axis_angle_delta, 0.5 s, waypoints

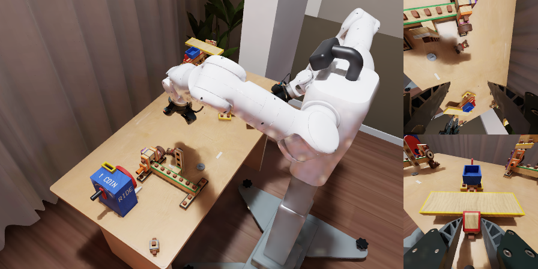R 330 -317 50, 66 44 -61, 56 -83 0, 30. L 492 99 221, 22 -31 -92, 93 -23 30, 75. Camera -79 816 1036, 39 -58 -71, -83 -56 0

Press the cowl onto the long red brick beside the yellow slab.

right position: -0.1 0.0 0.0; rotation: 0.70 0.57 -0.43 0.1; gripper: 5.0
left position: 0.1 0.0 0.1; rotation: -0.95 -0.30 0.06 0.2; gripper: 7.6
